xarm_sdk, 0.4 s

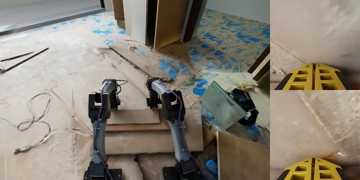R 412 -113 13, -19 -2 -98, -1 -100 3, 0. L 418 180 13, -23 2 -97, 0 -100 -2, 0. Camera -111 19 812, 67 0 -74, -4 -100 -3
right.set_servo_cartesian([411.5, -113.1, 12.9, 178.4, 10.9, -1.0])
right.set_gripper_position(0)
left.set_servo_cartesian([417.5, 179.9, 12.9, -178.8, 13.1, 0.1])
left.set_gripper_position(0)

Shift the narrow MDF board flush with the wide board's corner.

right.set_servo_cartesian([367.3, -112.2, 21.4, 179.4, 19.4, -0.4])
left.set_servo_cartesian([368.4, 181.7, 19.8, -179.6, 19.8, 0.3])
